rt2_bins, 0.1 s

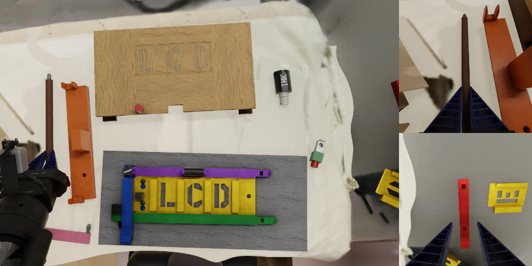R 419 -461 70, 14 -1 -99, 26 -97 4, 44. L 331 299 -10, 71 4 -71, 5 -100 0, 14. Camera 304 1 749, 10 -3 -100, 0 -100 3

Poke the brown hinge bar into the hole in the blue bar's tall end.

0 128 128 128 128 128 128 147 129 127 143 128 127 127 255
